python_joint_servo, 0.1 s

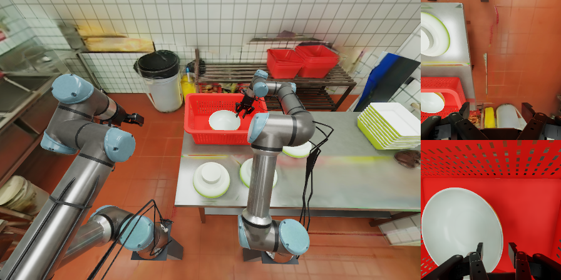R joints 83 -46 57 -91 -74 -194, 751 -177 137, -14 29 -95, 8 -95 -30, 47. L joints 73 -126 111 -102 -82 -15, 374 365 430, 47 1 -88, -1 100 1, 88. Camera -112 10 932, 63 2 -78, 2 -100 -1
right.servo_j([1.457, -0.807, 0.998, -1.581, -1.295, -3.381])
right.gripper.move(0.047)
left.servo_j([1.278, -2.193, 1.935, -1.785, -1.426, -0.257])
left.gripper.move(0.088)

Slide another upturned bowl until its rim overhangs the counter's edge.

right.servo_j([1.460, -0.852, 0.918, -1.490, -1.309, -3.108])
